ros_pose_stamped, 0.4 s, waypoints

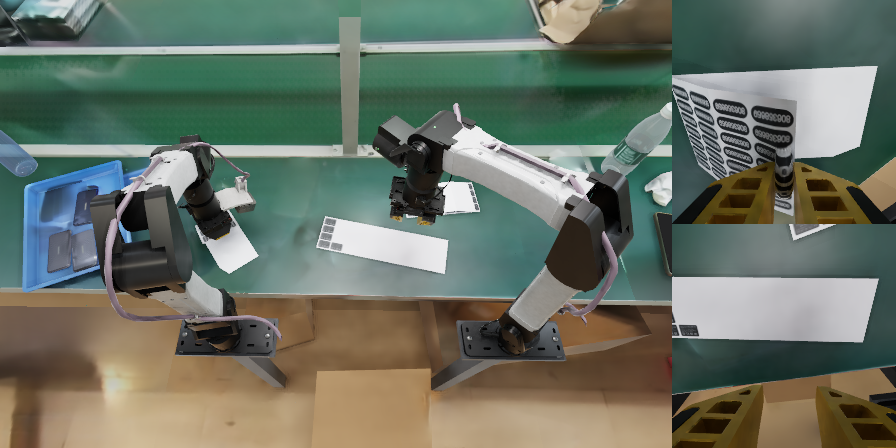R 212 -85 158, 1 1 -100, -20 -98 -2, 30. L 230 340 68, -5 -1 -100, -83 -56 5, 8. Camera -187 46 847, 49 3 -87, 2 -100 -2
right_pose: {position: {x: 0.2124, y: -0.0855, z: 0.1584}, orientation: {x: -0.995, y: 0.103, z: -0.004, w: 0.008}}
right_gripper: {position: 0.0296}
left_pose: {position: {x: 0.2295, y: 0.3401, z: 0.0678}, orientation: {x: 0.884, y: -0.467, z: -0.020, w: 0.015}}
left_gripper: {position: 0.0083}

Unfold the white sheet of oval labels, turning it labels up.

right_pose: {position: {x: 0.2122, y: -0.0853, z: 0.1584}, orientation: {x: -0.995, y: 0.103, z: -0.003, w: 0.009}}
right_gripper: {position: 0.0304}
left_pose: {position: {x: 0.2529, y: 0.4132, z: 0.1128}, orientation: {x: 0.980, y: -0.198, z: -0.002, w: -0.001}}
left_gripper: {position: 0.0000}
